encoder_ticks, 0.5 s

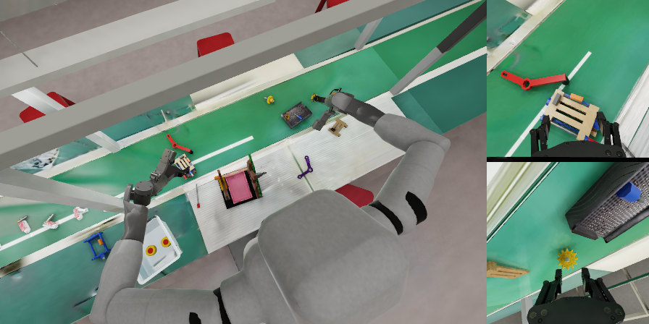R joints 44 65 -69 -71 -58 -12 29, 512 -528 62, 56 -20 -81, 61 76 24, 30. L joints -41 59 65 -83 -47 22 -27, 501 228 75, 45 -52 -73, -77 -64 -2, 72. Camera 129 95 1014, 26 -13 -96, -45 -89 0
2545,2787,1259,1243,1384,1913,2375,30,1584,2720,2785,1098,1511,2295,1745,72

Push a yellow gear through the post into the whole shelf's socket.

2545,2787,1259,1243,1384,1913,2375,31,1834,2684,2611,838,1254,2396,2374,72
